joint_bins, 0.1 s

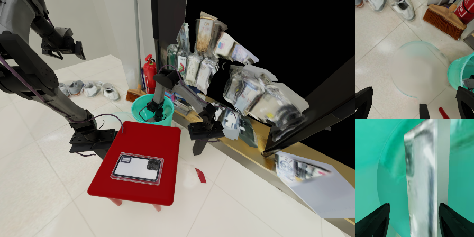R joints 49 155 77 -15 -16 -50, 192 -11 95, -26 14 -96, 96 18 -23, 52. L joints 14 73 91 -78 5 12, 274 361 620, 49 2 -87, 1 -100 -2, 90. Camera -385 -27 892, 63 -16 -76, -16 -98 8

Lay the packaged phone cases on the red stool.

129 126 125 129 128 129 118 128 128 128 128 128 128 255
